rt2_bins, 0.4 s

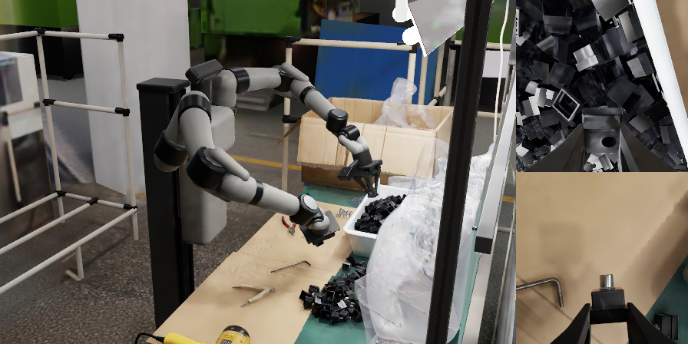R 409 -20 90, -16 63 -76, 76 57 31, 23. L 523 196 179, 33 -2 -94, -83 47 -30, 22. Base. Camera 767 -1520 860, -32 88 -34, 94 34 0

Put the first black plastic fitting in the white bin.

0 125 131 131 136 141 115 255 142 133 128 127 122 126 255 128 128 128
